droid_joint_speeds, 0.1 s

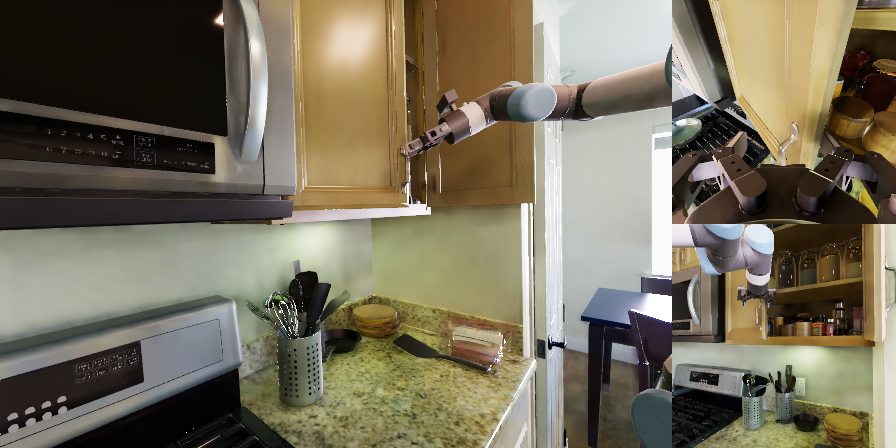R joints -224 -95 84 -97 -26 -70, 588 -74 646, 72 55 -42, 61 -80 0, 85. Camera 183 622 493, 69 -72 -4, -72 -69 -4

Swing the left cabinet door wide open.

[-0.04, -0.78, 0.59, -0.38, -0.16, 0.66, 0.00]
